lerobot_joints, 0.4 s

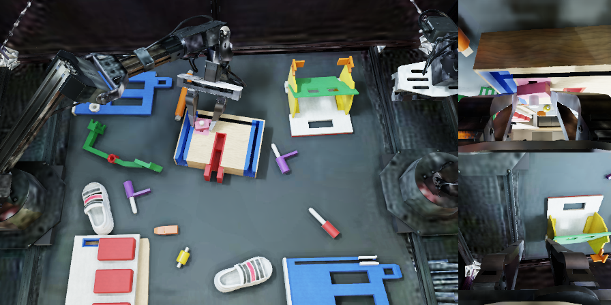R joints -65 -48 50 0 68 25, 161 -388 186, 30 12 -94, -2 99 12, 31. L joints 36 57 -45 -30 113 -43, 175 45 58, -70 21 -69, -29 -96 0, 34. Camera -231 -17 837, 39 0 -92, -3 -100 -1
{"right_j1.pos": -65.2, "right_j2.pos": -48.4, "right_j3.pos": 50.3, "right_j4.pos": -0.3, "right_j5.pos": 68.3, "right_j6.pos": 25.4, "right_grip.pos": 51, "left_j1.pos": 36.1, "left_j2.pos": 57.3, "left_j3.pos": -44.8, "left_j4.pos": -30.4, "left_j5.pos": 113.4, "left_j6.pos": -42.7, "left_grip.pos": 55}

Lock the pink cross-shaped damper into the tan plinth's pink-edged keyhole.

{"right_j1.pos": -65.2, "right_j2.pos": -48.4, "right_j3.pos": 50.3, "right_j4.pos": -0.3, "right_j5.pos": 68.3, "right_j6.pos": 25.4, "right_grip.pos": 52, "left_j1.pos": 36.2, "left_j2.pos": 56.4, "left_j3.pos": -45.0, "left_j4.pos": -30.5, "left_j5.pos": 113.4, "left_j6.pos": -42.5, "left_grip.pos": 82}
